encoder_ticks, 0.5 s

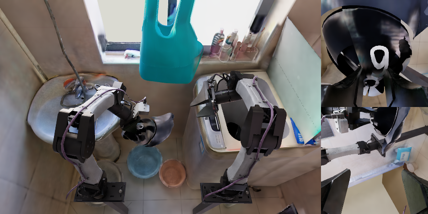R joints -4 104 85 -74 -65 -4, 300 -139 990, 4 90 -43, -2 -43 -90, 87. L joints -10 98 68 -60 40 73, 266 134 869, -12 -64 -76, -98 -5 19, 31. Camera -160 24 1664, 57 -1 -82, 1 -100 1
2001,3230,3010,1202,1311,2003,87,1929,3160,2817,1368,2508,2876,31

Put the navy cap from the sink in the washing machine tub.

2001,3230,3009,1202,1311,2003,87,1921,3136,2852,1422,2564,2884,0
